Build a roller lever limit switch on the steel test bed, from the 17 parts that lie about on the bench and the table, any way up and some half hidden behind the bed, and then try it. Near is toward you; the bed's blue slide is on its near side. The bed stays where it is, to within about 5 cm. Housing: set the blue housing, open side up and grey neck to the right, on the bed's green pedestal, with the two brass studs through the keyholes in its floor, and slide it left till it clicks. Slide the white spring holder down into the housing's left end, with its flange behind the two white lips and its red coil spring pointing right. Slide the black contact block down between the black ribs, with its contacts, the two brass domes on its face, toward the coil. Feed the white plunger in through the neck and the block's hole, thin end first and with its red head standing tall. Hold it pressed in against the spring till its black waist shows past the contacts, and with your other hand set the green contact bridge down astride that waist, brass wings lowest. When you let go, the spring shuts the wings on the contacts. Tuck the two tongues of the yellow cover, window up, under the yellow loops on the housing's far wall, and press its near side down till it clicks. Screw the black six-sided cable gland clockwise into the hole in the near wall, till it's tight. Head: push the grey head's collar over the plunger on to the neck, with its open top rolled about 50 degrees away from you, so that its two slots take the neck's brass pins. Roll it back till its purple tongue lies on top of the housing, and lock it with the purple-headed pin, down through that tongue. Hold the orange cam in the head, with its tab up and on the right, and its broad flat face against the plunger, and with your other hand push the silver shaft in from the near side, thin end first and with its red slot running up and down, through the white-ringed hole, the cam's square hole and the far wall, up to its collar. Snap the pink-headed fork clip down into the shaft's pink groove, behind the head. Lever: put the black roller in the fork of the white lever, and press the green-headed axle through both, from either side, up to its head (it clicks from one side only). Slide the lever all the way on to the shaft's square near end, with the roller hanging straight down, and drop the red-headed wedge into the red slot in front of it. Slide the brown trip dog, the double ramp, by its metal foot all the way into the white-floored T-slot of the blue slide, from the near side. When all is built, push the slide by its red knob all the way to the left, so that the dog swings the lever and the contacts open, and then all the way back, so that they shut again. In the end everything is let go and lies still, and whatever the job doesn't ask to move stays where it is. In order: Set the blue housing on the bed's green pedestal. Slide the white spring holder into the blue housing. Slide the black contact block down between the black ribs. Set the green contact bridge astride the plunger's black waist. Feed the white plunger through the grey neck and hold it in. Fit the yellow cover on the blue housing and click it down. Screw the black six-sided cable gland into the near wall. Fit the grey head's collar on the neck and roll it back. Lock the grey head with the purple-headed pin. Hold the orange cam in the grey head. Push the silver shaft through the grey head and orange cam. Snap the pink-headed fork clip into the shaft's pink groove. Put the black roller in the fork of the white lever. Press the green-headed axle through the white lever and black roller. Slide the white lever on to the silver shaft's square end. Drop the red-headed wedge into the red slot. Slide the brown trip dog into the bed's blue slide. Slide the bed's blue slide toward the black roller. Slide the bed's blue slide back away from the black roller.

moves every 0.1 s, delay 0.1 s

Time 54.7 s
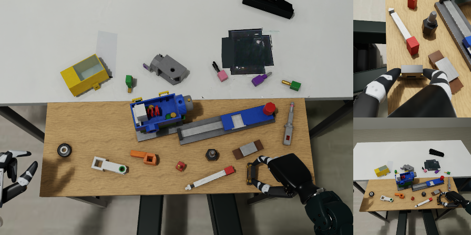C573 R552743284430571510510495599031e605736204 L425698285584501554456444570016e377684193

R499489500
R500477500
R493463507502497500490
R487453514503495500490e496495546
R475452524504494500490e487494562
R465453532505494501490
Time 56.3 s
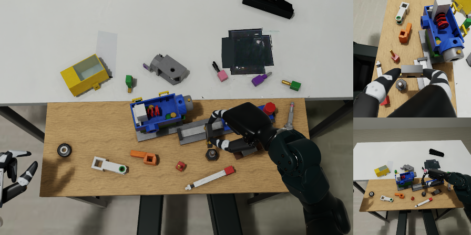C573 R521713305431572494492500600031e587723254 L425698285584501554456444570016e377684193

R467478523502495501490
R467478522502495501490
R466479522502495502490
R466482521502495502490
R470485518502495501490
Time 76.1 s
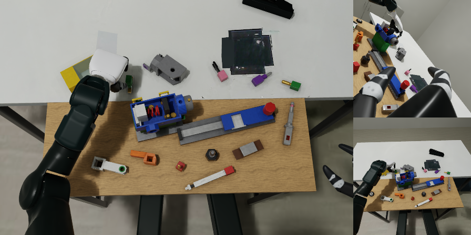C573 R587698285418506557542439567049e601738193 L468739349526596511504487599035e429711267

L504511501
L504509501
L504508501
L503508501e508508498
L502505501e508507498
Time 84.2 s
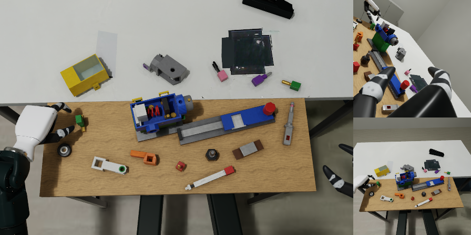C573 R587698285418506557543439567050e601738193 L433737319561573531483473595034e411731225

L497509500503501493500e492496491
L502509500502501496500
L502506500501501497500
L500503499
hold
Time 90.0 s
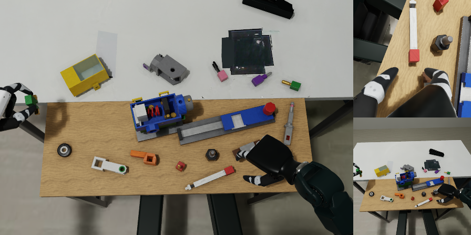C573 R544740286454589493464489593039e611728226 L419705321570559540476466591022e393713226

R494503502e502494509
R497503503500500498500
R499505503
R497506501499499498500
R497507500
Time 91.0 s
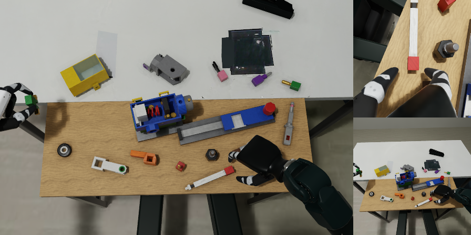C573 R540746286459591488461494592039e610727230 L419705321570559540476466591022e393713226

R502498502
hold
hold
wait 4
R497506499
R494511499500500499500
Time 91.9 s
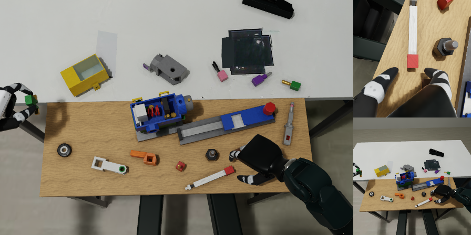C573 R541745287460591490461493592039e610726231 L419705321570559540476466591022e393713226

R494512498
R494510497
R495509498
R496510497
R496509497
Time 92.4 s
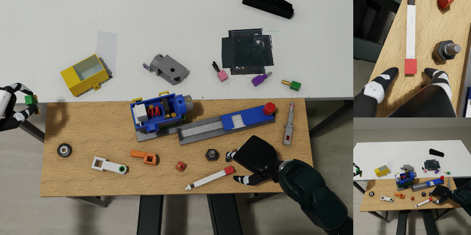C573 R539749287460591490461493592039e609727230 L419705321570559540476466591022e393713226

R497507498
R497507498
R497507498
R497506498499499500463
R498504498499499500463
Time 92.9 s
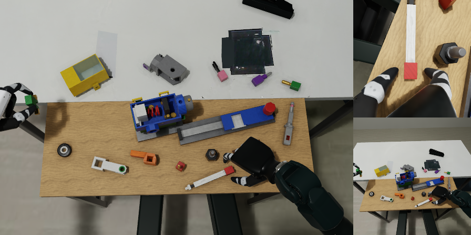C573 R538751287460591490461493592039e608729229 L419705321570559540476466591022e393713226

R499502499500500500490
R500502499500500499490
R499502498500500500490
R499502498
R500502498
R500501499
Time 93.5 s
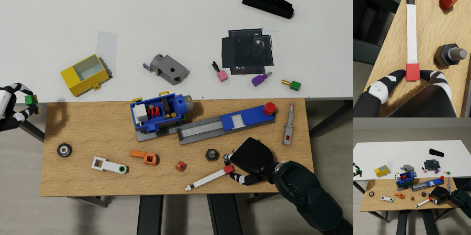C573 R537752287460591490461493592016e607729229 L419705321570559540476466591022e394714227

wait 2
R500490500 L515500500503500498490
R500480500 L530500501505500495490
R500480501 L529501500505501495490
R503473511 L530502500504501496490
R506469517500502501490 L532501501505499496490
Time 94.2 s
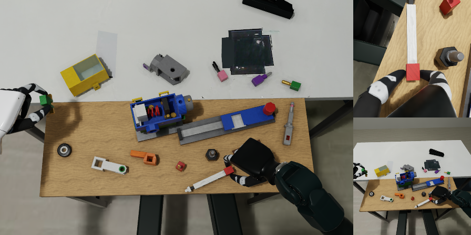C573 R537749285461591489461494592016e607728230 L428705321574553541476464590022e398718227

R507468520501503501490 L533498500505500496490
R509473526502502501490e511477524 L534500499504501496490
R511479531501502501490e512475524 L532500500505500496490e528521506
R517480539502504500490 L534499501505500496490e533523507
R516480540503504501490 L536499500504501495490
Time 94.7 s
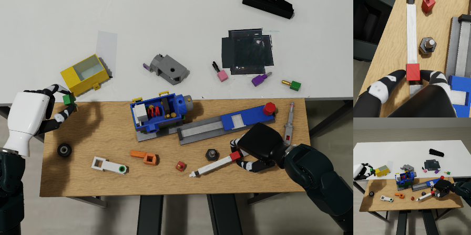C573 R541738295458590488465496593016e610721240 L443705321576546546472459587022e408727228

R514481539502503501490 L535499500504501495490
R512483538501503501490 L534498500505500496490e537520506
R512483540502503502490 L533498501506500495490e542520505
R511482540502503502490 L533497500506501494490
R511483539501503502490 L528498500505500495490
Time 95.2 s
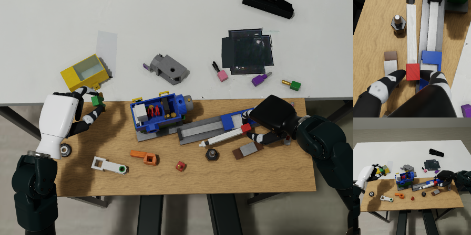C573 R547734310457590491469495595016e611714248 L458706320579538548470456585022e423736230

R508483540501503502490 L516499500503500497490
R506483539502503502490 L507499499e520506502
R503484535502502503490 Le517505503
R499486523502501503490 L499498501
R495488519501502502490 L499498501
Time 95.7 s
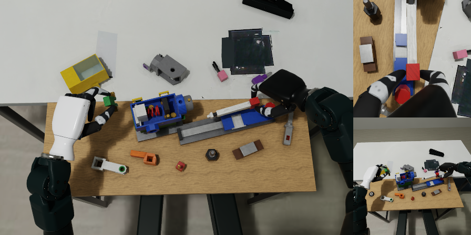C573 R553730327455589493474495597016e607707257 L465706320581532549468454583022e434740231

R492489518 L499499501
R492489517501501502490 Le511502503
R492490515502501502490 Le512502503
R494492510
R493494505
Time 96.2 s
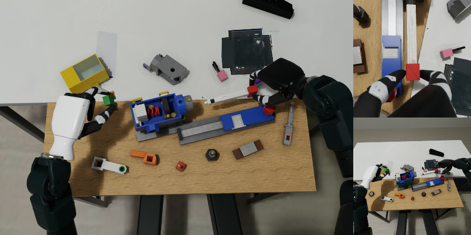C573 R552728334453588494478495597016e604705261 L465705320581532550468453582022e436741231

R492495502
R491495501
R490495500501501501490 Le509502502
R490495500 Le510502503
R493496500
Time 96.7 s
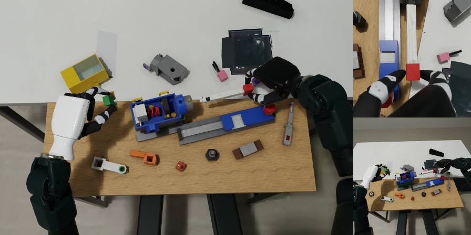C573 R548727335453588496479493597016e602705262 L465705320581532550468453582022e438741232

R497498500
R499497501
R499497501
R499497501
R499497501
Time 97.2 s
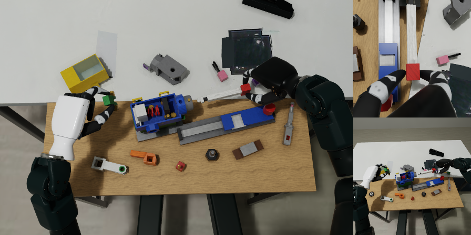C573 R547727335452588496478493597016e601705262 L465705320581532550468453582022e439741232

R500498500
hold
hold
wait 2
R498499499499500501490
R494498499
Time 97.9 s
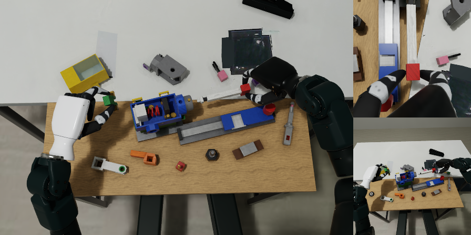C573 R547727335452588496478493597016e601705262 L465705320581532550468453582022e439741232

R492497498499499501490
R492497498
R495498499
R497499499
R498499499
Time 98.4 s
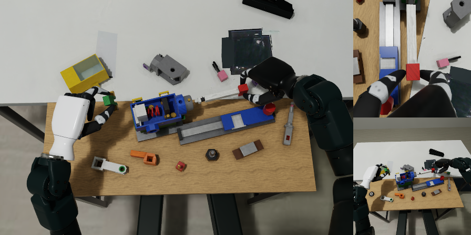C573 R545726335452588495478494597016e600705263 L465705320581532550468453582022e439741232

R498499500
hold
hold
hold
hold
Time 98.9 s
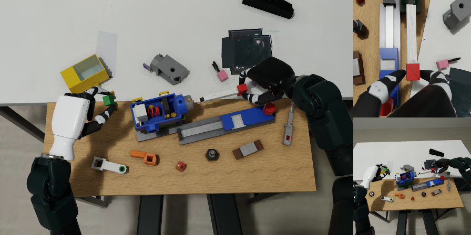C573 R545726335452587495478494597016e600705263 L465705320581532550468453582022e439741232

hold
R499500499499500501490
R497500498
R497502498
R497502498
R497502498
R497501499
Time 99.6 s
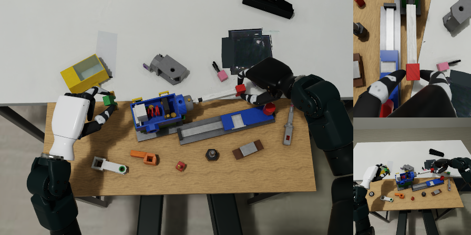C573 R544726334451587494478494597016e600705263 L465705320581532550468453582022e439741232

R497501499
R497501499
R497501499
R497501498
R496500498
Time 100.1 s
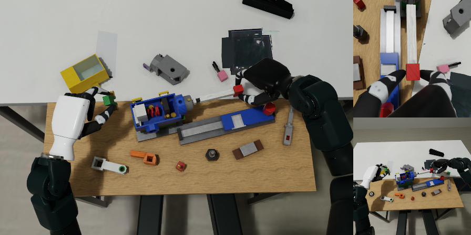C573 R542726334450586494478494597016e599706263 L465705320581532550468453582022e439741232

R496500499
R496500499
R496500499
R494500498
R492500498
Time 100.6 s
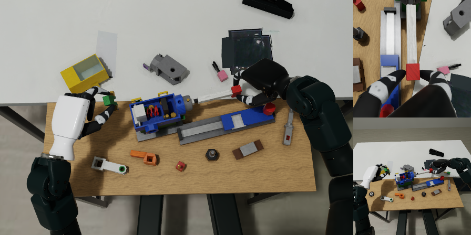C573 R541726333450587494478495597016e598706263 L465705320581532550468453582022e439741232

R491500497
R490500497
R490499497500499499490
R492499498
R492498498
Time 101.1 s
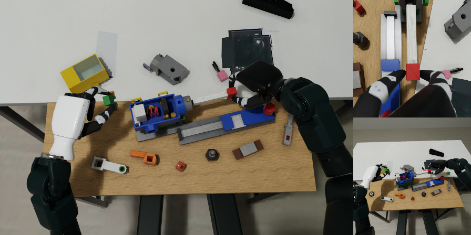C573 R538726332451587493478496598016e597707264 L465705320581532550468453582022e439741232

R491499498
R491500498
R491499498
R490499497
R489499496501498501490
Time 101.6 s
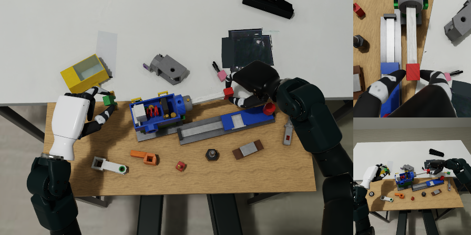C573 R536726332452587493479496598016e595707264 L465705320581532550468453582022e439741232

R487499495501496503490
R500500500500500500490
R500500500500500500490
hold
hold
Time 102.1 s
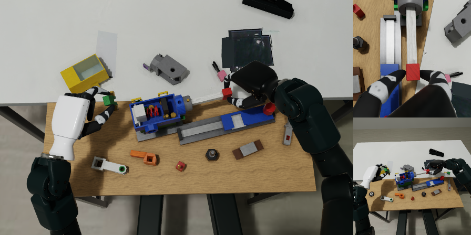C573 R535726332452587493478495597016e595707264 L465705320581532550468453582022e439741232

R500499502
R501499504
R501499503
R500499502
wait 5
R499499500
R498499500
R496500499
R494500499
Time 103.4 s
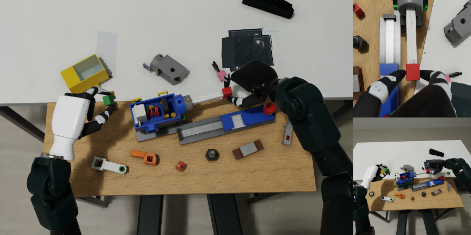C573 R535726332452587493478495597016e595707265 L465705320581532550468453582022e439741232

R492500498
R491499496500498501490
R500500500500500500490
R500500500
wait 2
R500501498
R502501498
R502501498
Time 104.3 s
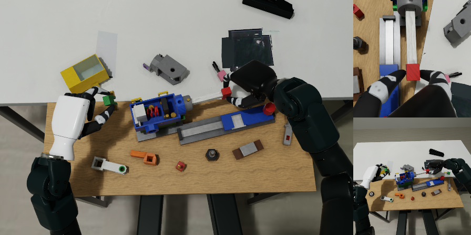C573 R534726332452588494478495597016e595707265 L465705320581532550468453582022e439741232

R501501498
R501501498
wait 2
R499501499
R498500499
R496500498
R494500498
R493501498499499500490
R491501497499498501490
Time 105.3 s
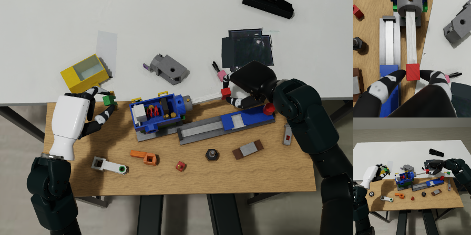C573 R534726332452588494479495598016e595707264 L465705320581532550468453582022e439741232

R490501497499497501490
R490501497499497501490
R489500495498496502490
R487498493498495504490
R486497491499495504490
